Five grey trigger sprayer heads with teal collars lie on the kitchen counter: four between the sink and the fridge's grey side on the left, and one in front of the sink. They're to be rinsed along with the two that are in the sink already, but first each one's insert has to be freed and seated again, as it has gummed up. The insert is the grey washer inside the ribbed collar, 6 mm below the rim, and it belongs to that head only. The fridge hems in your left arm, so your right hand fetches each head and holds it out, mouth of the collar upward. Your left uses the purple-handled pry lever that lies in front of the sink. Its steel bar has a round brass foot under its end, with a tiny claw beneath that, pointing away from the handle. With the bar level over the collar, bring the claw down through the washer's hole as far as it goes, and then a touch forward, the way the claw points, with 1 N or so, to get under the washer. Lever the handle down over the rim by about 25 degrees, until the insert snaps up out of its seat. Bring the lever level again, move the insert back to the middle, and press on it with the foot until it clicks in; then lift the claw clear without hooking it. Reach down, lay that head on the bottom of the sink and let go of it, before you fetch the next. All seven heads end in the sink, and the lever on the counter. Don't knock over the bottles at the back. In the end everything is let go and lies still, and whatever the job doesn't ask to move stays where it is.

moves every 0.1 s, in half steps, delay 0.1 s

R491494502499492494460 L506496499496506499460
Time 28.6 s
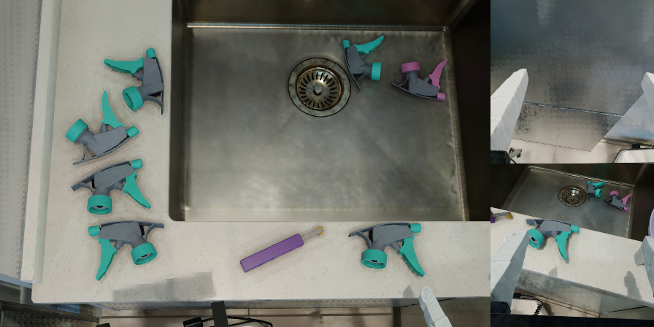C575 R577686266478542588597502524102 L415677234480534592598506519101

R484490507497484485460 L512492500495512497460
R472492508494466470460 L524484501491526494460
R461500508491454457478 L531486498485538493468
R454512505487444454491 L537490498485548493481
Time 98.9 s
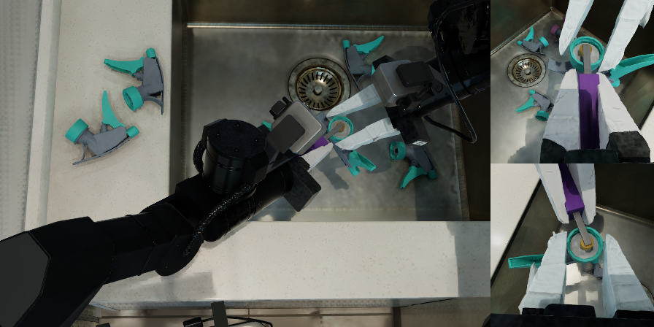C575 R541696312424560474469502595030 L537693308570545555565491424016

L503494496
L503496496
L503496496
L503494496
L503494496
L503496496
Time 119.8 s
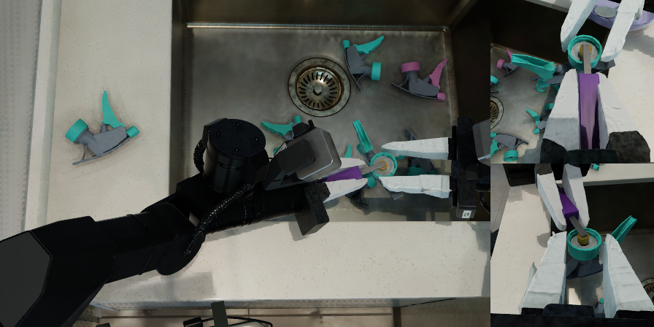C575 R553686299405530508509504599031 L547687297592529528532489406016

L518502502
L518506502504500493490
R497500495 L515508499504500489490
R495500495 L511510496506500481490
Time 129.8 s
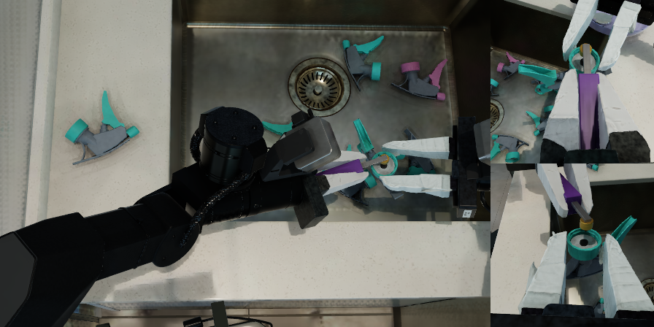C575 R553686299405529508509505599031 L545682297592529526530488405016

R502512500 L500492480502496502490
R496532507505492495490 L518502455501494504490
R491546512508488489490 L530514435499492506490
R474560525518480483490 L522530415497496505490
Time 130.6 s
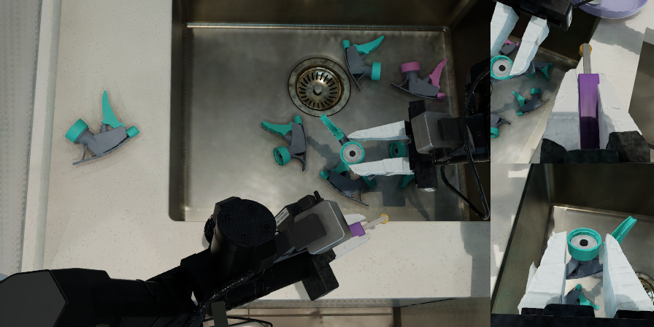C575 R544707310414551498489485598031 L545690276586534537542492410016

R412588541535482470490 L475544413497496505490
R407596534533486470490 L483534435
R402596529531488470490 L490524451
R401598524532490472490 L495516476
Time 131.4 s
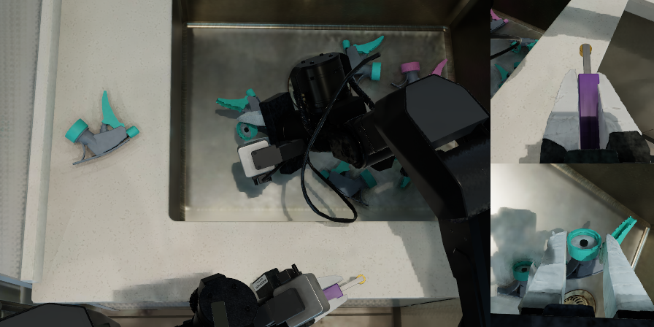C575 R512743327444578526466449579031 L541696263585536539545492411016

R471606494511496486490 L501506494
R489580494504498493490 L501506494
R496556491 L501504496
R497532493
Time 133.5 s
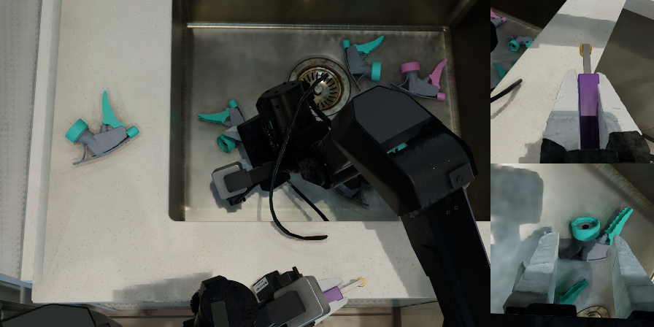C575 R513750323454586524463457582045 L541697262585537539544492411016

R464346517489532494500
R441346508496544499500
R434358503502556500500
R429368489501558513500
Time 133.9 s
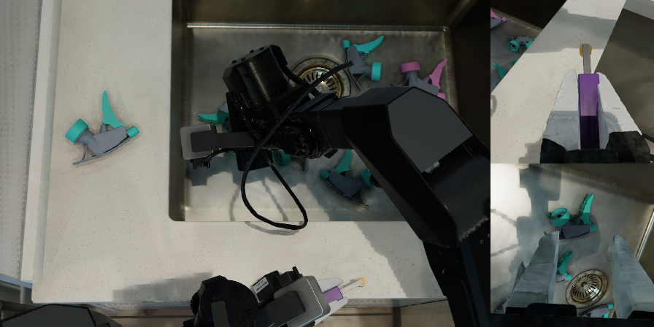C575 R505725324469590531492465593045 L541697262585537539544492411016

R433374486500560520500
R432382474491552531500
R423388459487542540500
R402416459489534545500
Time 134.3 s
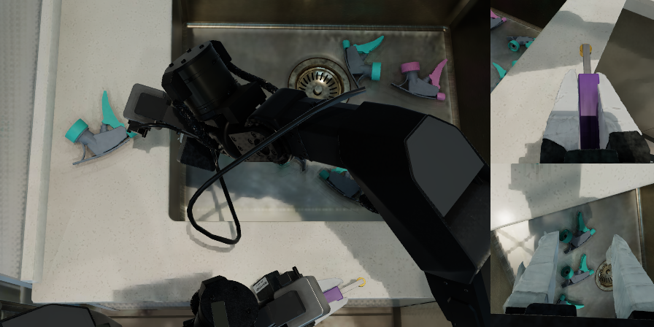C575 R492705318466587537536476590045 L541697262585537539544492411016

R385442466493530545500
R377478474495524542500
R376506476497520536500
R408520483497514524500
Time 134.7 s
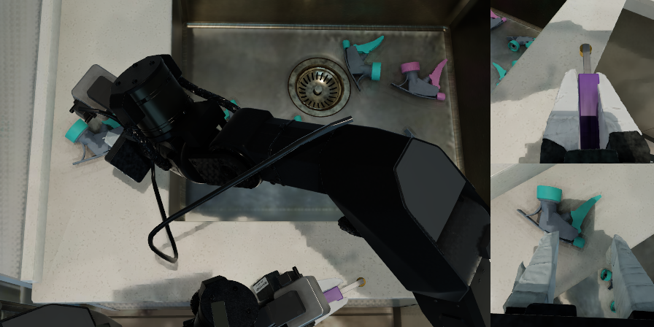C575 R470696314449575543559494581045 L541697262585537539544492411016

R434524484499508514500
R469514493499506506500
R486504497
hold
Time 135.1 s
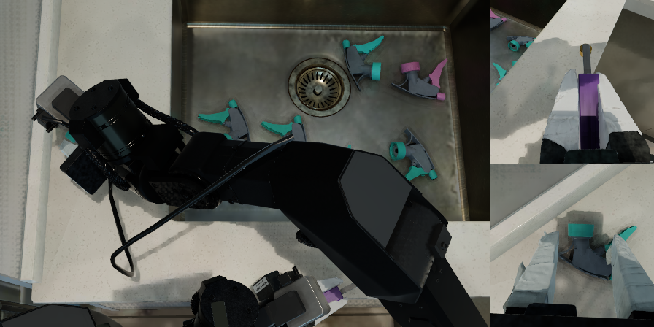C575 R461699312446572544562498579045 L541697262585537539544492411016

hold
hold
hold
R498504502
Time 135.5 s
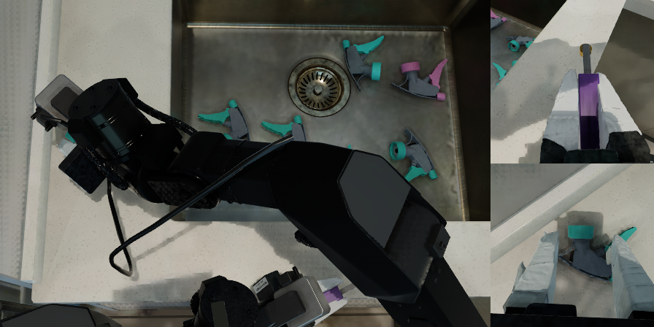C575 R461699312446572544562498578045 L541697262585537539544492411016

R495508503
R491522504
R488532508
R486540509
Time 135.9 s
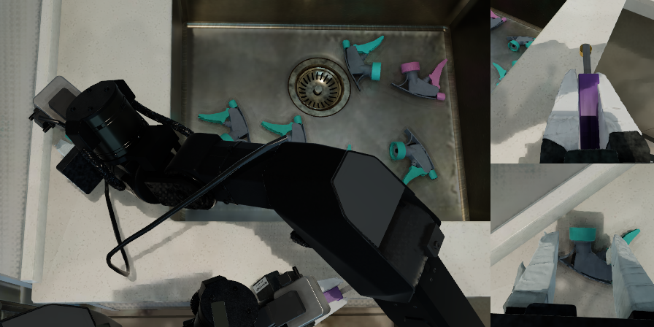C575 R459701313446571544562499578045 L541697262585537539544492411016

R487542514
R489538514
R491534512
R494524509
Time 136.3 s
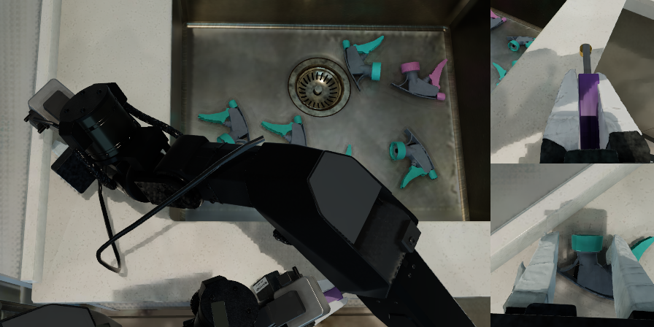C575 R457708314446572544562499578045 L541697262585537539544492411016

R498516508
R501508506502500500470
R501504506502500502470
R503502505500500500483
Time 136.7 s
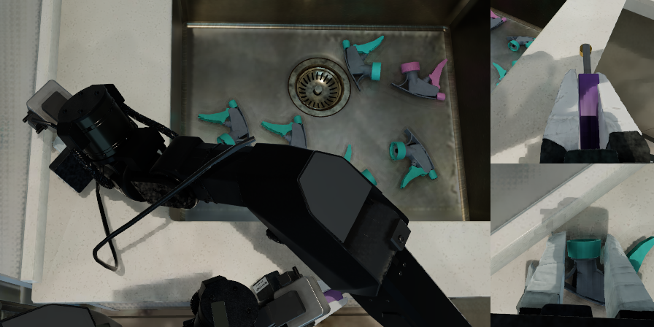C575 R456709315445571545562499578032 L541697262585537539544492411016

R505502503500500500484
R504502503500500500484
R505502503500500500484
R503502505
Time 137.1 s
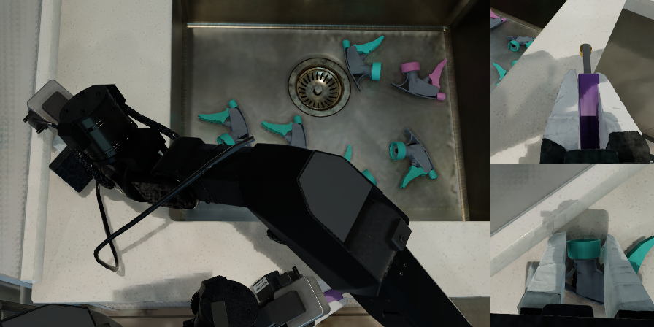C575 R456709315445571545562499578032 L541697262585537539544492411016

R504502503
hold
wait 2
R500492500
R502482498
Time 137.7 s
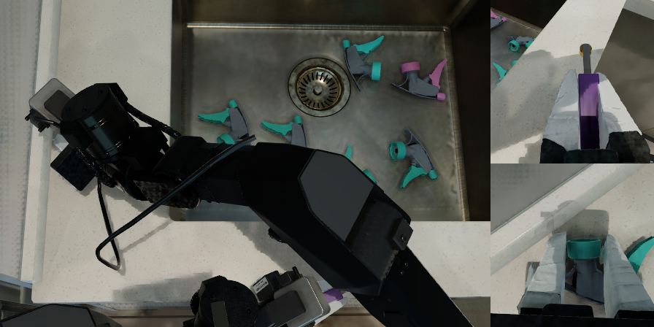C575 R456709315445571545562499578032 L541697262585537539544491411016

R509462486498484498490
R512442474498468498490
R523436460500452502490
R533446450500438502490
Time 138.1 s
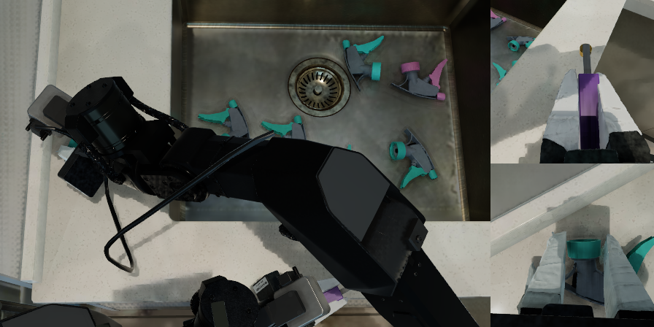C575 R458704309439573530542499591032 L541697262585537539544492411016

R544466438500430500490
R544474436499430504490
R547484430499430504490
R550490429499430504490
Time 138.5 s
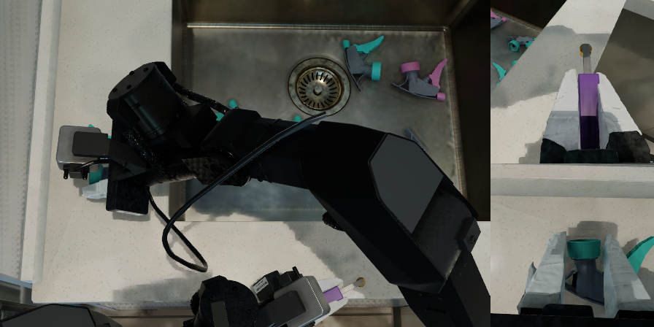C575 R467701294432573493489498599032 L541697262585537539544492411016

R545504432499438504490
R541520439497444504490
R527534459497462504490
R515544477498482500490
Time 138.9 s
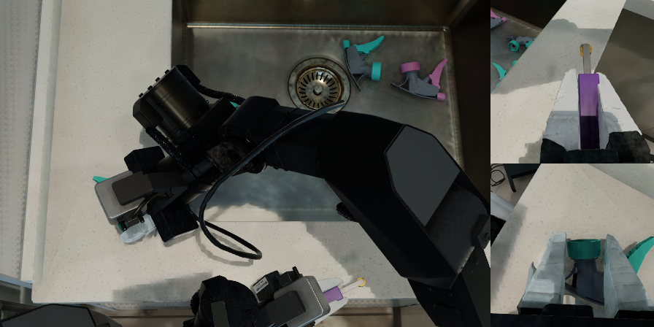C575 R475704282438571466451498587032 L541697262585537539544491411016

R504534491500494500490
R499524494
R496510499500500502515
R498502502500498500515
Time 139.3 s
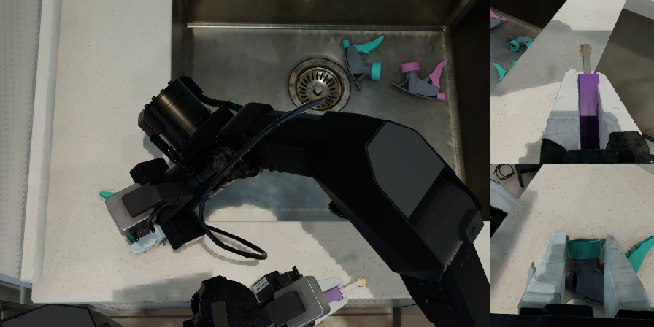C575 R476709280439571465449499586035 L541697262585537539544491411016

R500496502502498498511
R500490502
R502482502512502492500
R502474502522504484500
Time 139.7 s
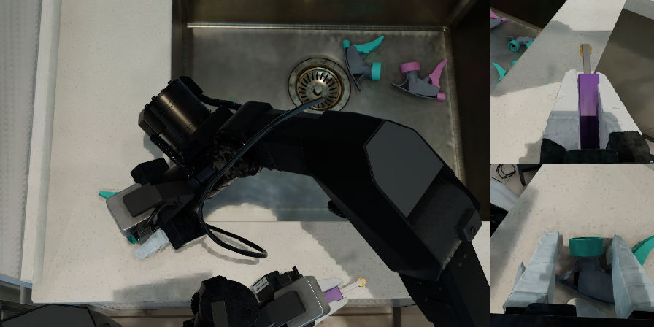C575 R478710281443575467449499586046 L541697262585537539544491411016

R495466495534504476500
R493466494543504470500
R490468488546502467500
R489472485544502466500
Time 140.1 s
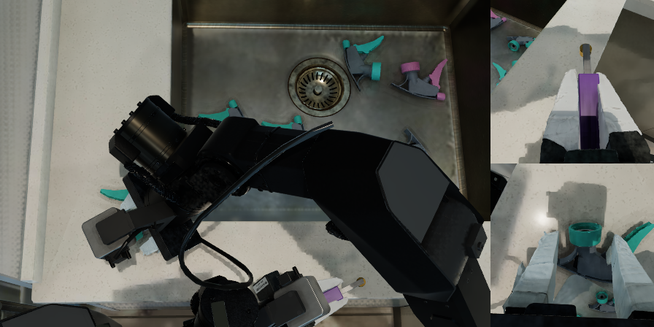C575 R479706283462592494451486586046 L541697262585537539544491411016

R489478483541502468500
R490486481540502467500
R490492481528502475500
R486500481518498483500
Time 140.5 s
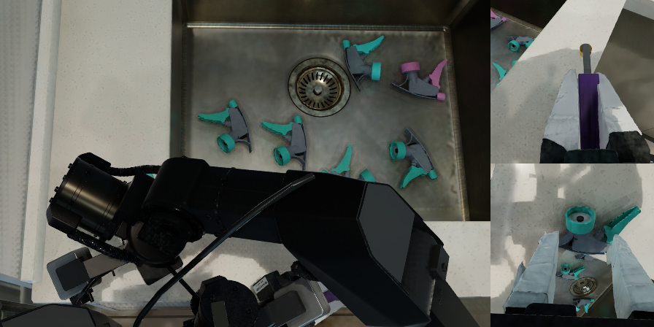C575 R479702281483596520450474583046 L541697262585537539544491411016

R490504488508498491500
R492502490
R495498495
R495496497
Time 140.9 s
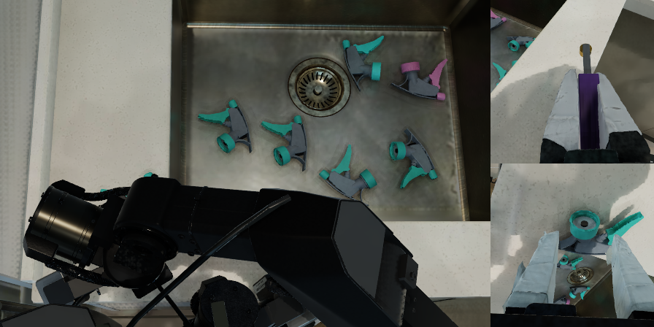C575 R479703281488596523448474581046 L541697262585537539544491411016

R495496497
R495496497
R495496497
R496498497
hold
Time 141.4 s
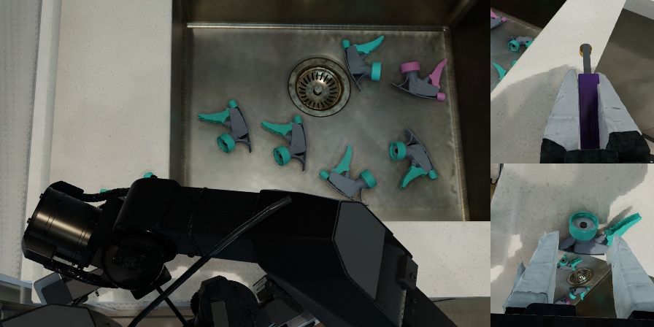C575 R478702280487596524449473582046 L541697262585537539544491411016

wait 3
R500506502
R499510504500502500500
R500520508
R500530510500504498500
R503534513
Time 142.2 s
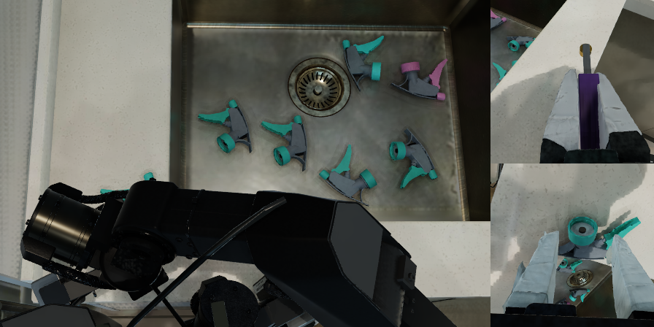C575 R477704281486596524450472582046 L541697262585537539544491411016

R502536511
R502530509
R503524507
R503516505
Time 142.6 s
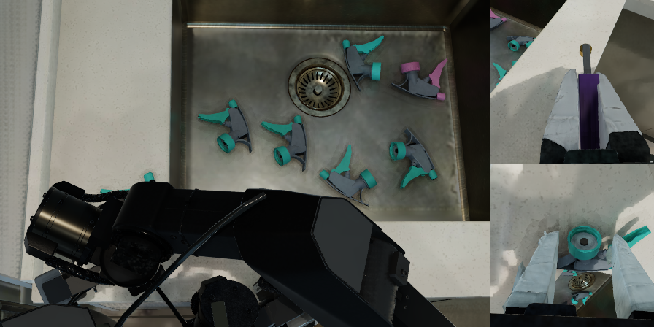C575 R477710282487596524451472582046 L541697262585537539544491411016

R503510505
R503506505500500500470
R503504505500500500470
R503502505500500500482
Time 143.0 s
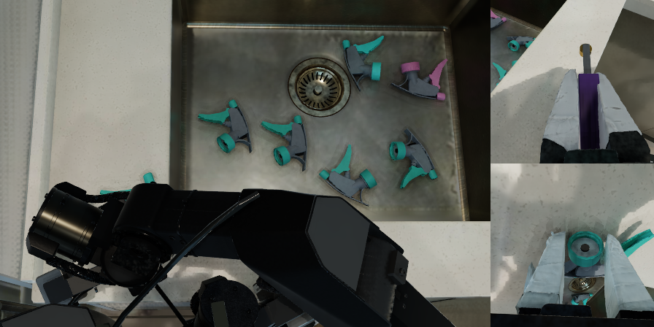C575 R477711282487596524451472582031 L541697262585537539544491411016

R503502505500500500485
R503502505500500500485
R503502505500500500485
R504502503
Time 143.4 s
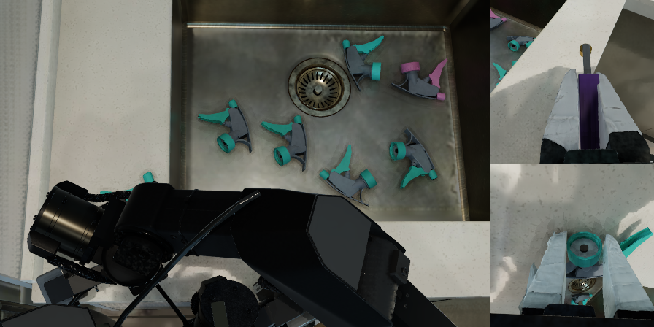C575 R477711282487596524451472582031 L541697262585537539544491411016

hold
hold
hold
R500492500
R500482500
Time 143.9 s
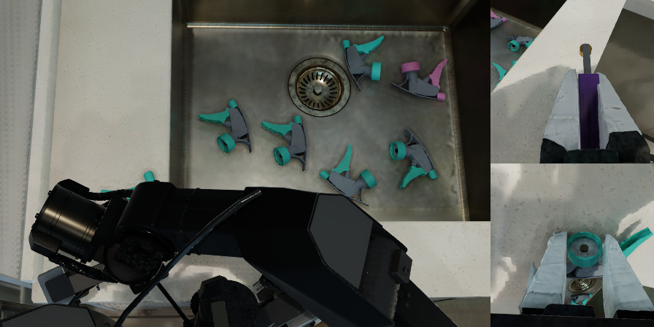C575 R477711282487596524450472582031 L541697262585537539544491411016

R509460506493500503490
R514440511489500506490
R540422533476502515490
R560414547466502524490
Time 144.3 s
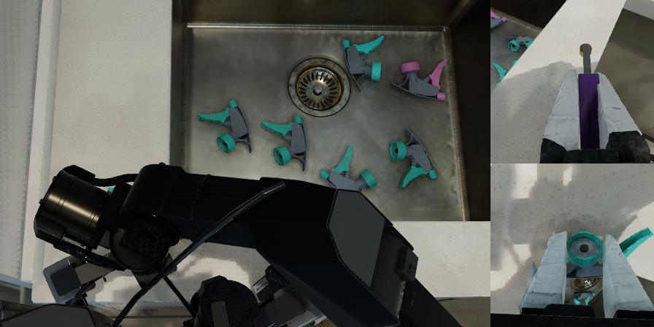C575 R481704282484598512449482584031 L541697262585537539544491411016

R591410564461506531490
R603412564458508534490
R618416559464510535490
R620422550468512536490
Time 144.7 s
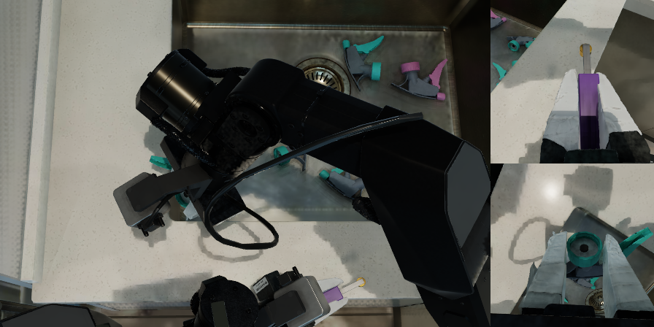C575 R499691292464591482451498587031 L541697262585537539544491411016

R627428529470514535490
R627434516474518535490
R625458508480526539490 L501492513
R623480509483532541490 L501486523500500502490
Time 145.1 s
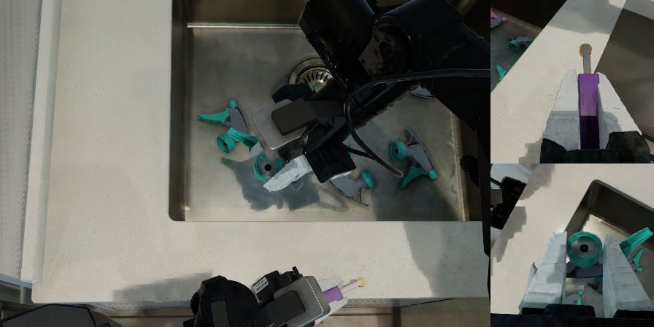C575 R523680295438572468458504591031 L541697262585538538544491411016

R611506515485538544490 L504464550501500504490
R597526524485544544490 L502444576503500505490
R581544533484546539490 L503430595
R568552539480546537490 L501430600504498503490
